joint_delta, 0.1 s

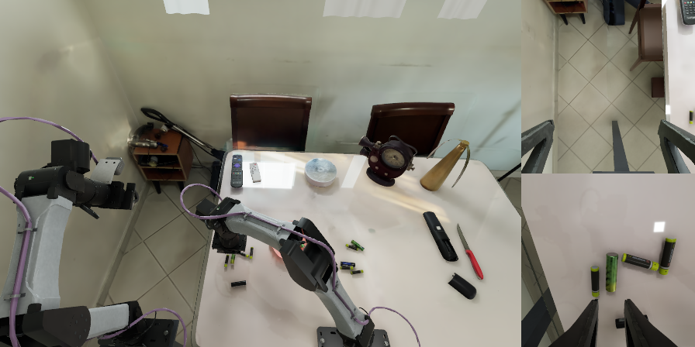R joints 57 129 108 -68 0 59, 238 59 67, 1 1 -100, -4 -100 -1, 21. L joints 13 74 90 -78 5 12, 277 356 305, 48 1 -88, -1 -100 -2, 90. Camera -109 -49 885, 64 2 -76, 4 -100 0

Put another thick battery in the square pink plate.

R497505492508502507501
